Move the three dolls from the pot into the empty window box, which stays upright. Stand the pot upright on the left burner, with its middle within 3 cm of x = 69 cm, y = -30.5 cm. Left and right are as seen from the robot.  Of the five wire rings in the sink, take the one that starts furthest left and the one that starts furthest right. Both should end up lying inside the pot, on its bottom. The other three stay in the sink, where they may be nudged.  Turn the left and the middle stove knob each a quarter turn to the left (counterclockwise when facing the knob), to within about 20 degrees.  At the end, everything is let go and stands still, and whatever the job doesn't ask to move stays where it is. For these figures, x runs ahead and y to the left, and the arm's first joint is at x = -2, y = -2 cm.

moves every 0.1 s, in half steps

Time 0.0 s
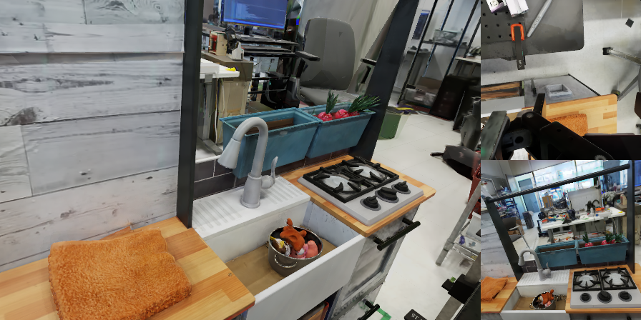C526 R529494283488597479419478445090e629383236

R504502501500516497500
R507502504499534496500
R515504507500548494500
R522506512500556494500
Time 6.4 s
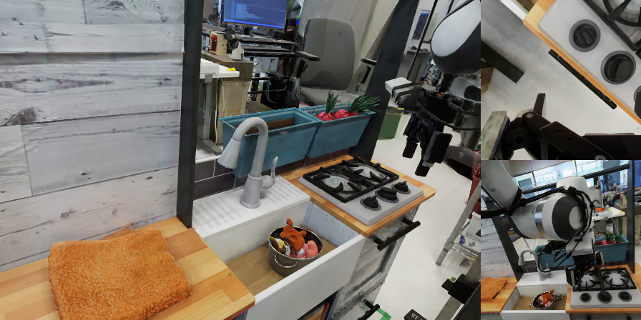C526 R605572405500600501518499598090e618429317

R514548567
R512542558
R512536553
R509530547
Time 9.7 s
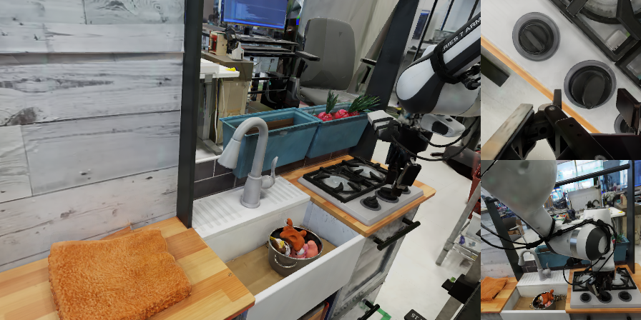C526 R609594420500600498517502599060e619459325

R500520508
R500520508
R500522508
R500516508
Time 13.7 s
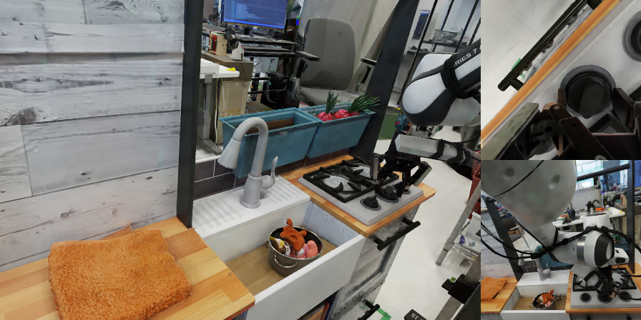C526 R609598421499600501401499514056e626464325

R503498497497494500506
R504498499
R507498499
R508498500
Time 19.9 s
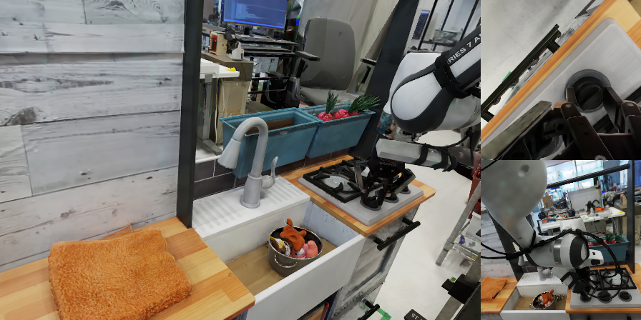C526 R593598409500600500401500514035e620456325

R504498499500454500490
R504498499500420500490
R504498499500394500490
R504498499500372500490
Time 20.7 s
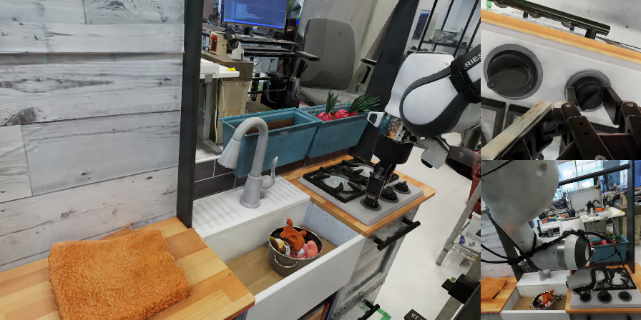C526 R593598409499600502447501415035e627457325

R504498499497380497490
R506498500496412496490
R506498500496440496490
R506498500496466496514
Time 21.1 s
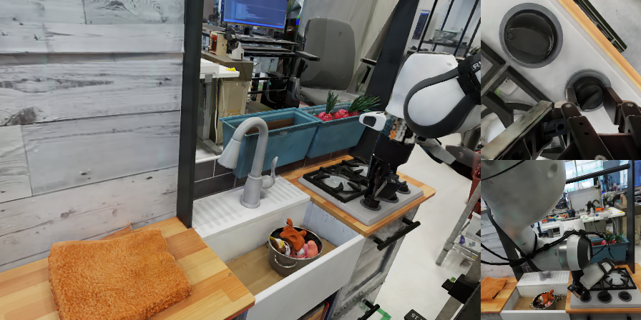C526 R593598409498600502490502401035e630458325

R506498500496482496512
R506498500496492496512
R504498504497498497507
R501496507
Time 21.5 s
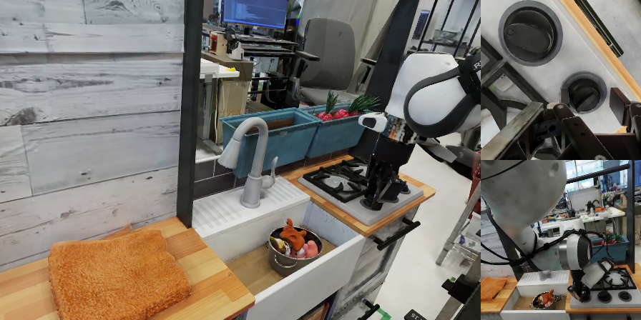C526 R593598407500600500496500400047e631458325

R501498510
R501500510
R500504508
R497506506
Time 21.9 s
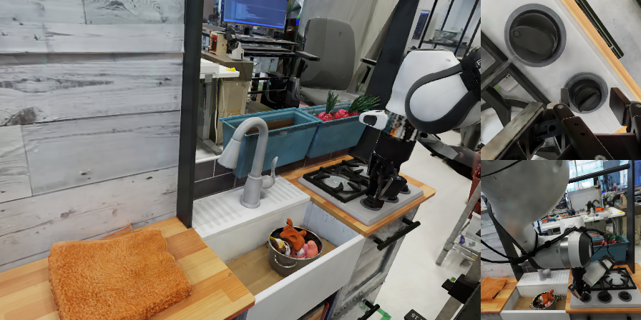C526 R594597408500600500496500400047e631458325

R496508504
R497508503
R499504501
hold
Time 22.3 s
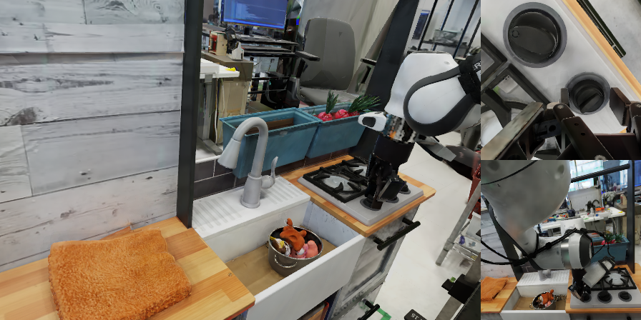C526 R594598408500600500495500400047e631459325

hold
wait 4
R500474500
R500452500
R496434496499502499500
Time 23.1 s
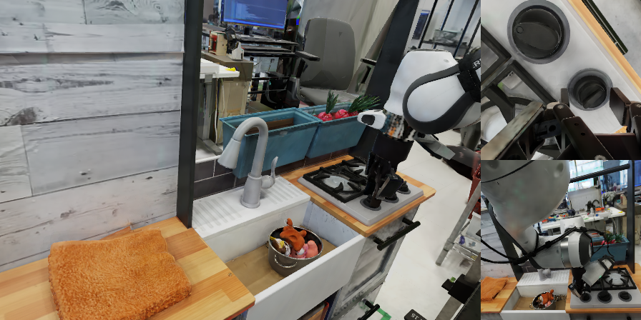C526 R593596410500600501494501400047e631458325

R493422487499504499500
R474430467496514499500
R457440447494522500500
R440462433493532501500
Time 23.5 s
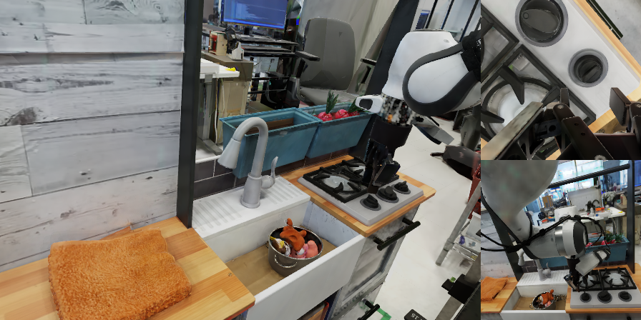C526 R588588409500600502488502401047e630452324

R428476425493536501500
R433484431494534503500
R435492435496536504500
R437498441497540503500
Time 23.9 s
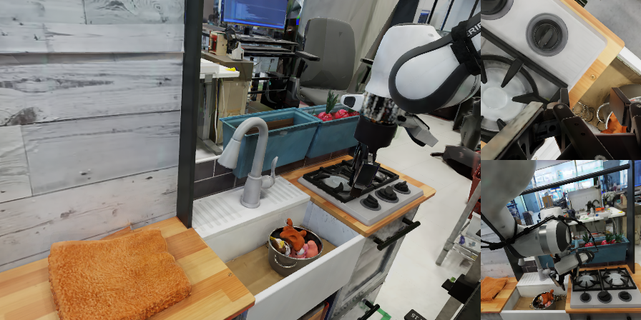C526 R577588402499600499473499404047e625449324

R447498448497538503500
R444506448497538503500
R441512448497540503500
R448512455497536503500
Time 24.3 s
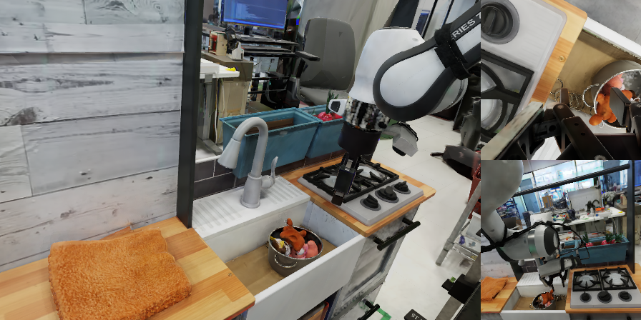C526 R565590394498600497454496411047e618448324

R446522455497538503500
R447528460496538504500
R450532462497536506500
R465528475499526504500
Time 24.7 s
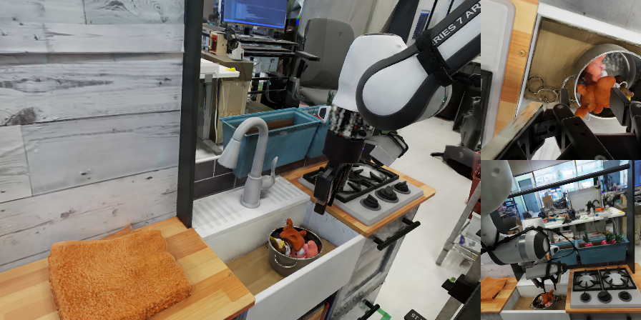C526 R556594388497600496440495420047e612449323

R472528480499522504500
R476524487499522504500
R476522490499520504500
R477520494499518504500
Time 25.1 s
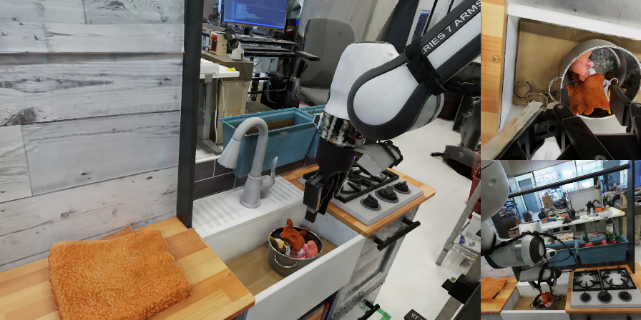C526 R552596385496600495434493425047e609451323

R479520495499516504500
R482518498501514504500
R484518498501514504500
R486518500501512504500
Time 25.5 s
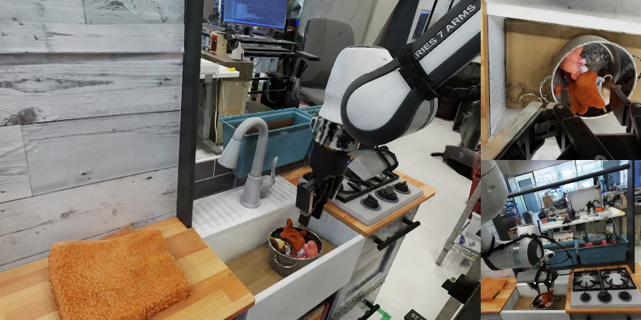C526 R549598383495600494430492429047e607452323

R487516498500512503500
R490514501500510503500
R494510503500508503500
R497508506500506503500
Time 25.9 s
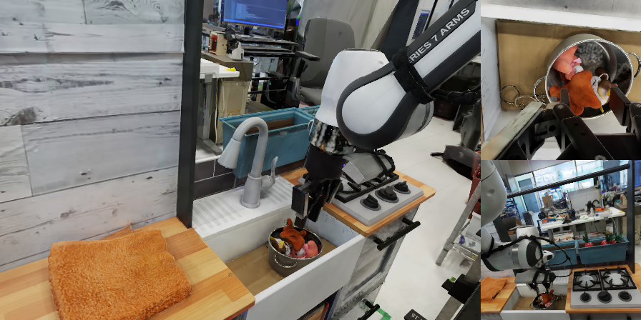C526 R547600382494600494427492432047e605454322

R500506506
R500506506
R501506504
R501506504
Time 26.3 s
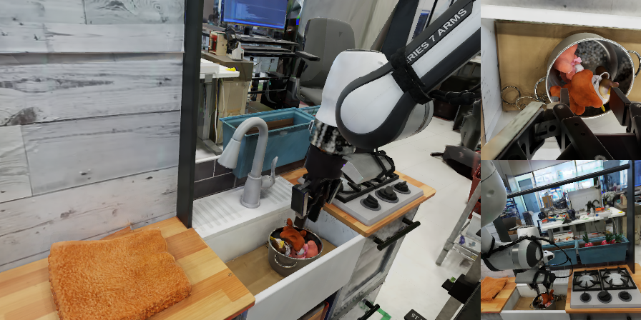C526 R547600383494600494426491433047e605454322

R500504503
hold
hold
hold
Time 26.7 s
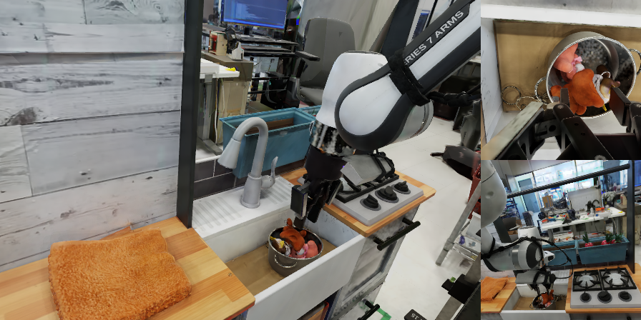C526 R547600383493600494425491434047e605454322

hold
hold
hold
hold
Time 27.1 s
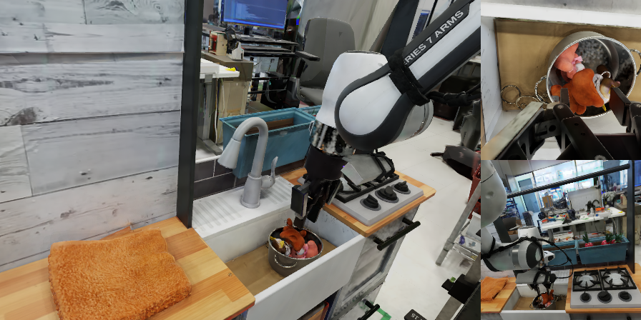C526 R547600383493600494426491433047e605454322

R499512499501492501500
R497526500501484501500
R496544499501486501500
R494554500501490501500
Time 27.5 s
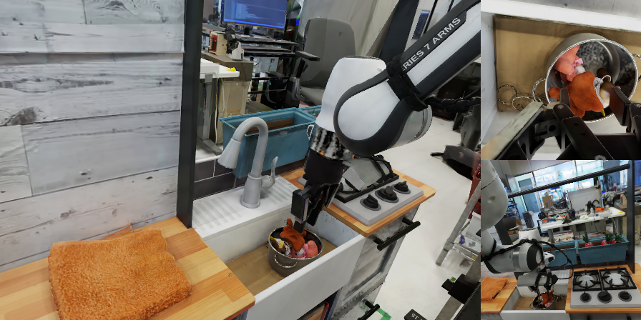C526 R547603382493600494430491429047e604457323

R496550501
R496546504
R494538506
R496532507
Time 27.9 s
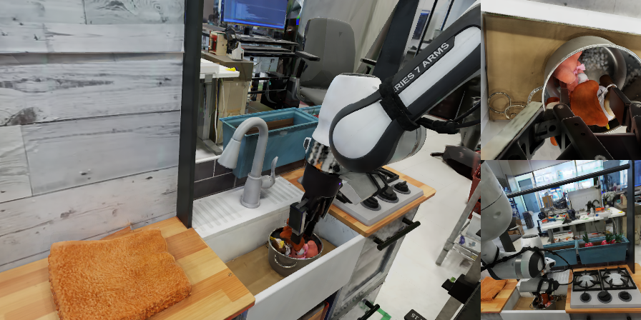C526 R547610382492599494431490428047e604462323

R496528507
R497522506
R497520506
R497520506
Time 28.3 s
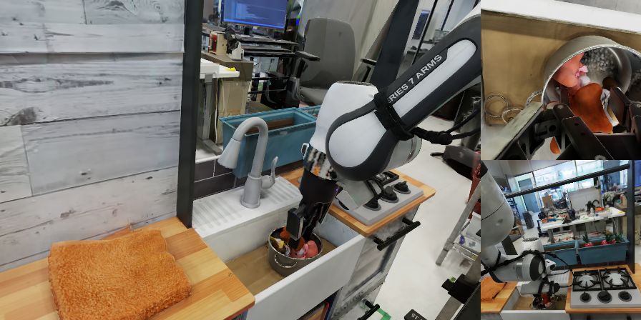C526 R546613382492600494431490428047e603465323

R499522504
R497518503
R497514503
R499508504
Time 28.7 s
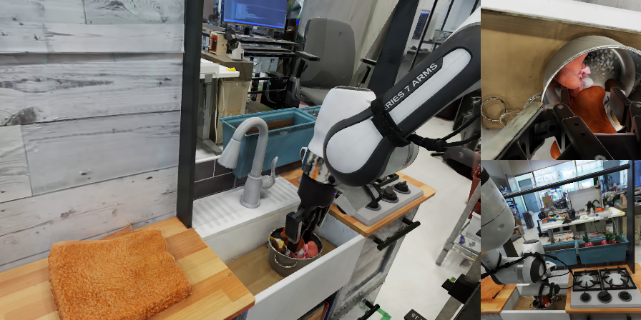C526 R546615382492600494431490428047e602468322

R499504504
hold
hold
R501502501501500499460
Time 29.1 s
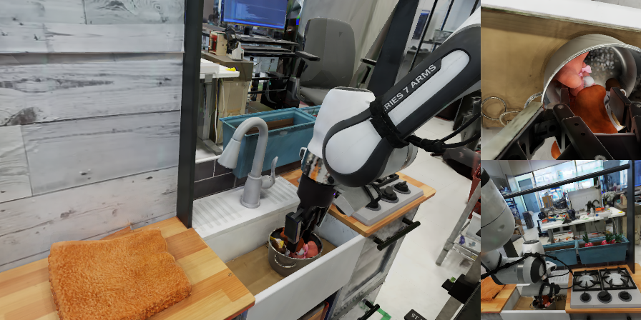C526 R546616382492600494431491428046e602468322

R501502501501500499460
R500500500501500499460
R500500500501500499465
R501500501501500499473
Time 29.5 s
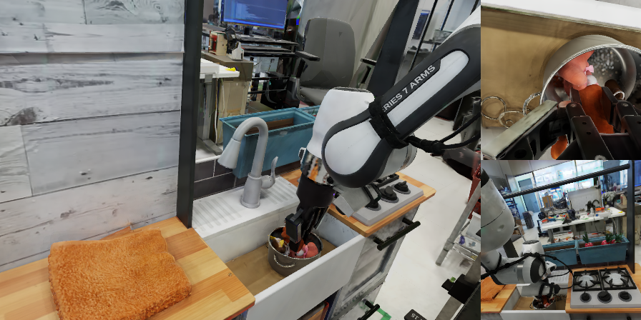C526 R546616382493600495431491428027e602468322

R501500501501502499473
R501500501500502500473
hold
hold
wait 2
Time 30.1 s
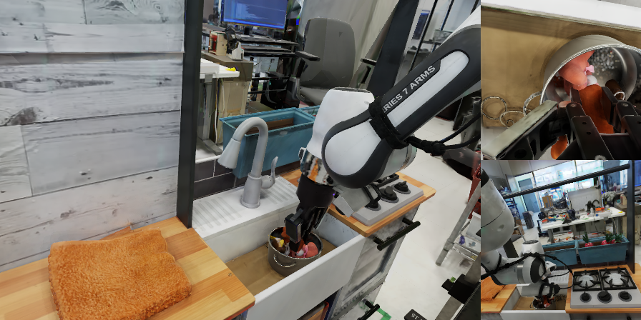C526 R546616382493600495431491428027e602468322

R501494496
R502488493
R503472492
R503458489
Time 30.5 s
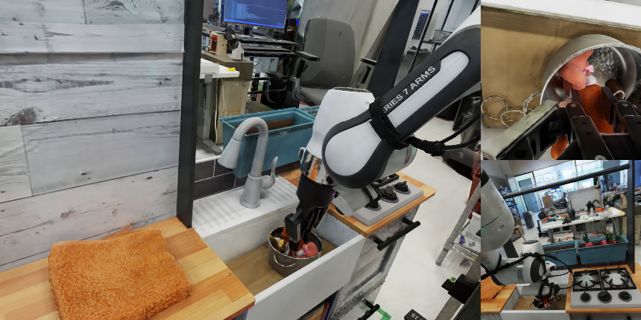C526 R546616383493600495431492429027e602468322

R504432487
R506410486
R506384483
R507366479
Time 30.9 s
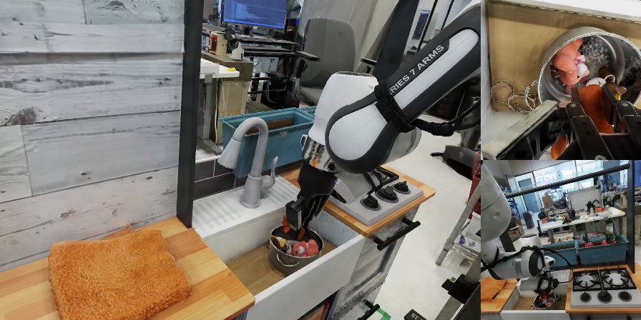C526 R545609385492600497430493429027e602463322

R509392472
R513424465493498498490
R516456459492498497490
R513476459492500497490
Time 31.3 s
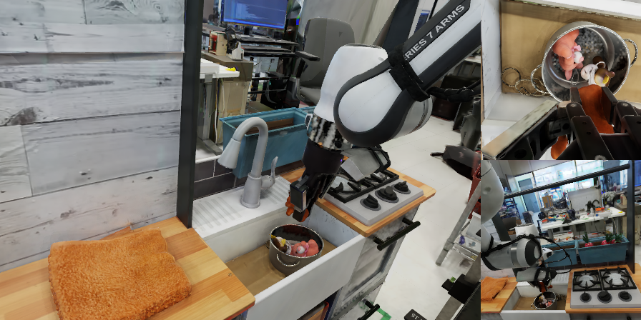C526 R545598385492600498431493428027e604452322

R512482463492500497490
R509482469493500498490
R507480476493500498490
R506482483
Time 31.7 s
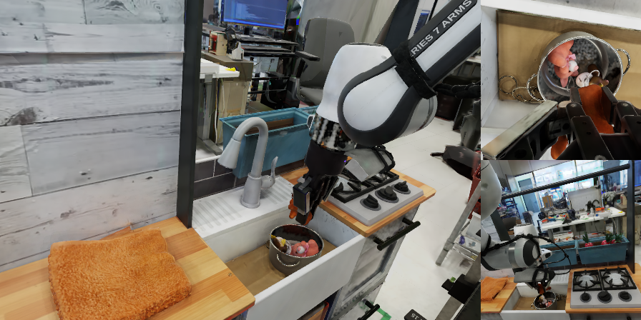C526 R546597382493600496431492428027e604450322

R503488489
R500494494
R497502497
R497506500
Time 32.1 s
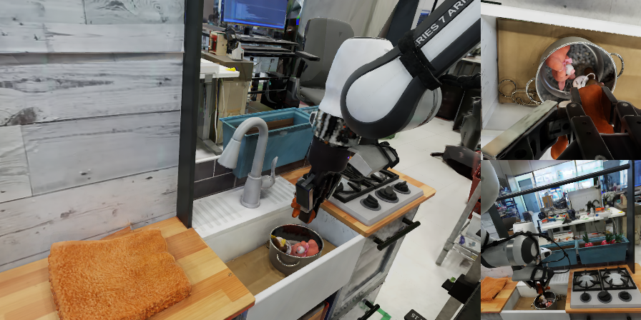C526 R547595381493600495430492429027e605448321

R497506503
R496506504
R496506504
R497506506
R497506506
R497506506
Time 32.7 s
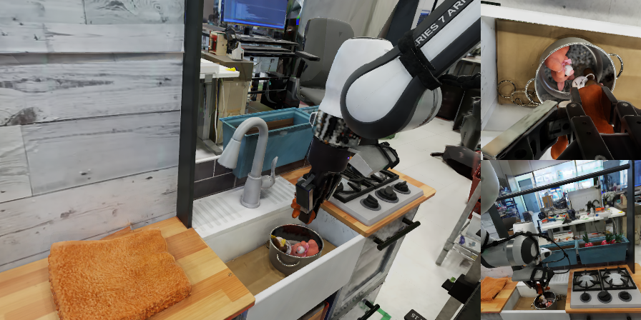C526 R547595380493600494430491429027e605448321

R497506506
R514466526506510503490
R533426546511522506490
R547390566517532509490
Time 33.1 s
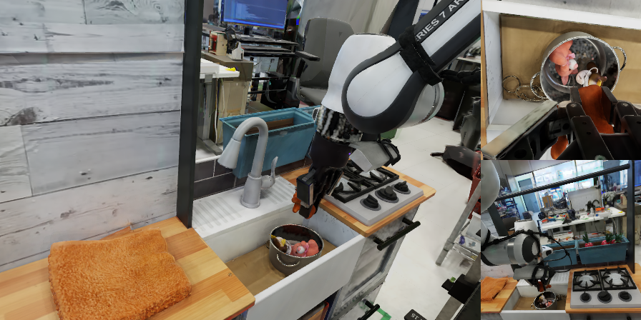C526 R547593383492600496429491430027e605447321

R558364572520540509490
R553358572520542509490
R541362571521544510490
R521372580521544513490
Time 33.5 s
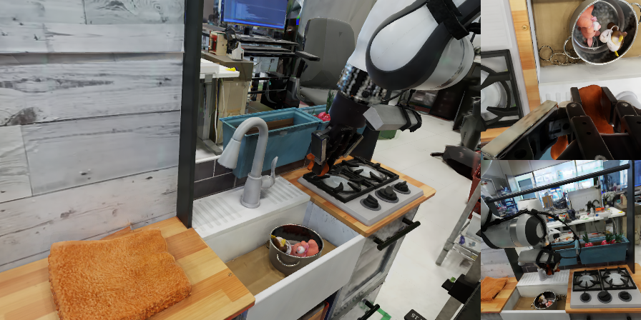C526 R553573399485599509416492446027e611436319

R508382589522544515490
R496392596521542516490
R490402604521542516490
R480422603517538514490
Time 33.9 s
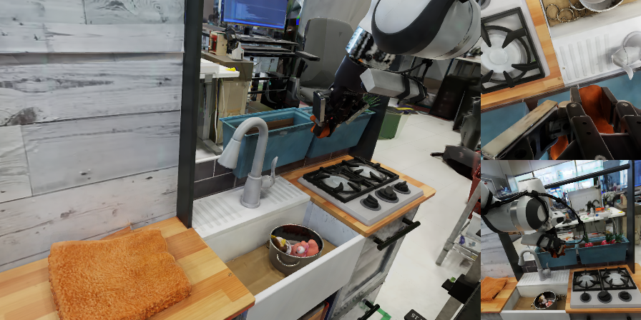C526 R552557414480596521408489462027e611431317

R471442600511536511490
R469462583508530509490
R458484580504528507490
R452502583500528506490
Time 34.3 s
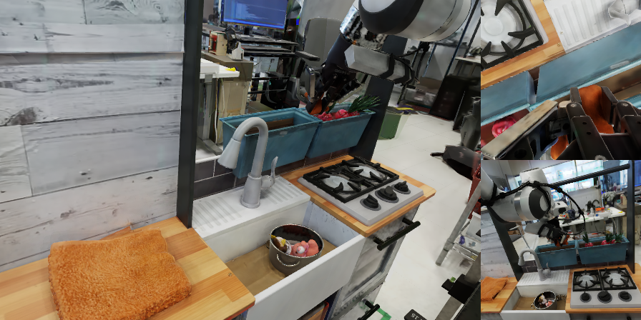C526 R549550424478594528405486472027e609432317

R455510574499524504490
R452520580499524504490
R453528581499524504490
R466526569499520504490
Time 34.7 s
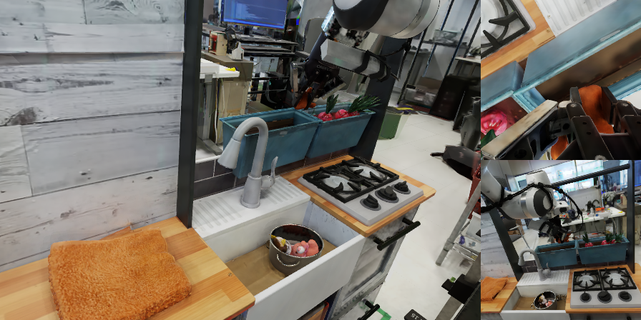C526 R541551434478594527403482483027e603443319

R478532552501516501490
R490538535501510501490
R498546524501508499490
R503546517501508499490
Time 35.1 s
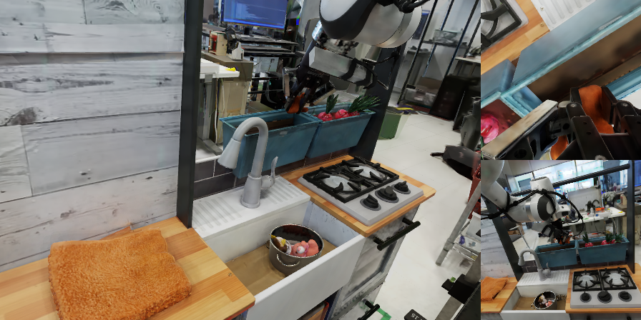C526 R539556437478593528403481486027e601452321

R503542514501506499490
R501536513501506499490
R501530513503506497490
R501526513503506497490
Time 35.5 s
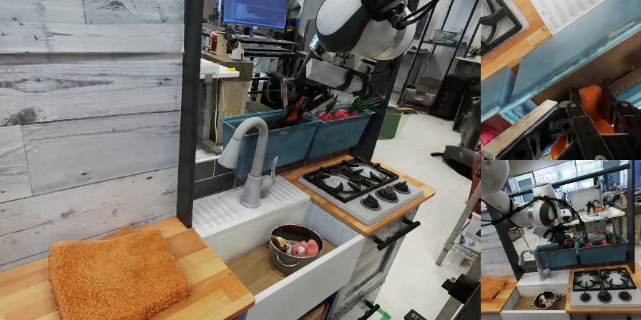C526 R539561437478594528403481486027e600456321

R501524513503504497490
R501518513
R503518511
R504520510
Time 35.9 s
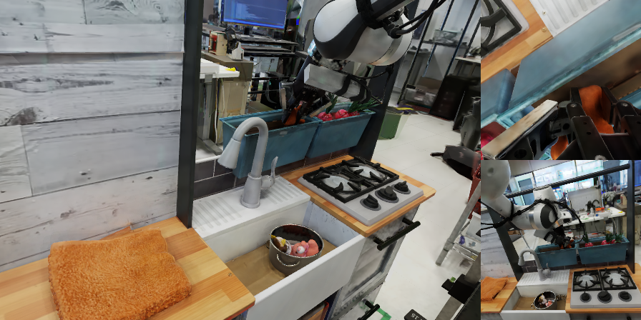C526 R538563438478594528403481487027e599459321

R504516510
R503512509
R503506509
R503504509
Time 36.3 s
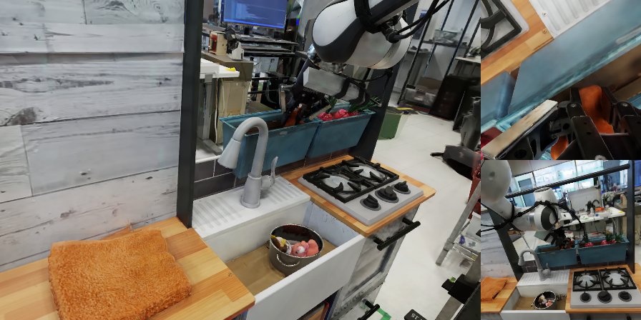C526 R538565438478594528403481487027e599460321

R504504510
R506504509
R504504507
R501504504
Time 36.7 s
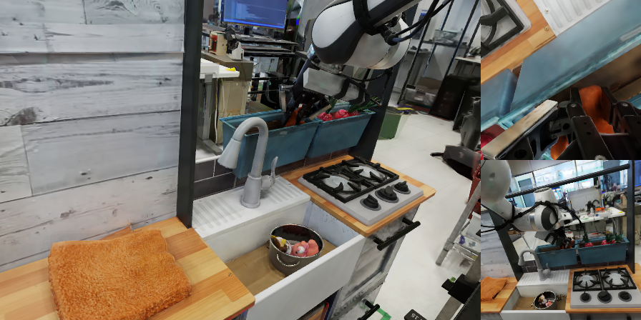C526 R539565439479594529402482487027e599461321

hold
hold
hold
hold
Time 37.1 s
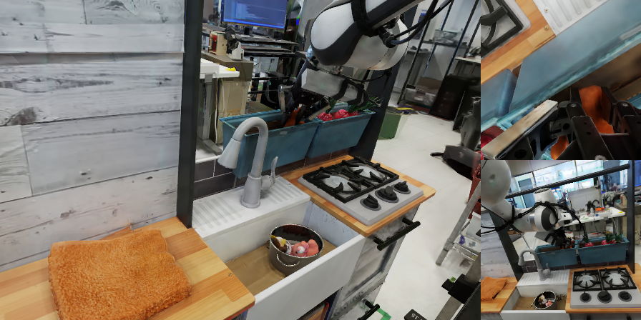C526 R539565439480593529402482488027e598462321

R501498499500502500519
R501498499500500500519
R501498499500500500519
R501498499500500500513
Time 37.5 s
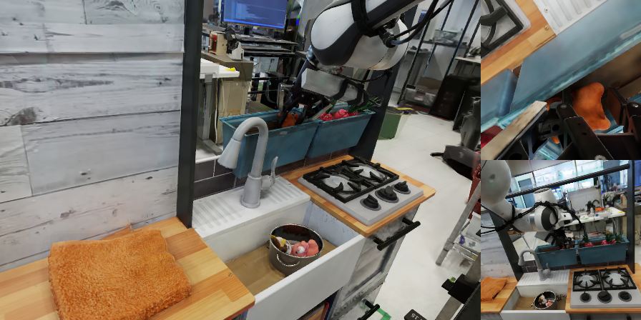C526 R539565439480593529402482488044e598462321

hold
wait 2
R500466497
R501434496
R512420483501492499500
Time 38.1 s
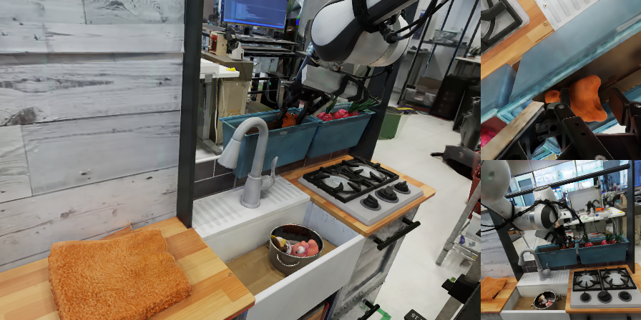C526 R538562440479593530402482488046e599459321

R522418462500486494500
R544442433500474492500
R558466410503464489500
R554484412503466489500
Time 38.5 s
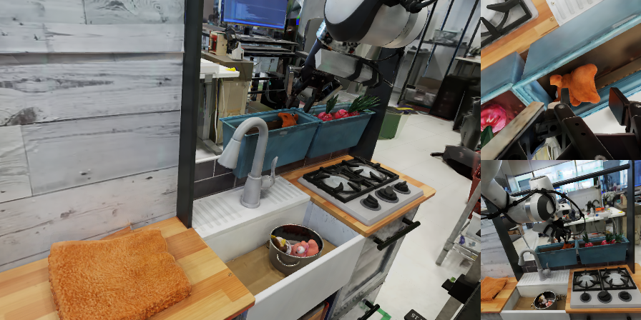C526 R543554437479593531403485480046e602447320

R554496400503462489500
R551498395504458487500
R544498399504458487500
R540506395504454487500
